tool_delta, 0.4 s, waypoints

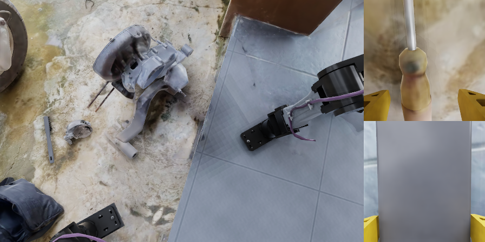R 552 779 286, 14 92 37, 90 4 -43, 78. L -485 941 -348, 1 100 8, -16 -8 98, 60. Camera 976, 0 97 24, 100 0 0

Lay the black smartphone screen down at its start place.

R495502514498502499459 L506489511508501499501
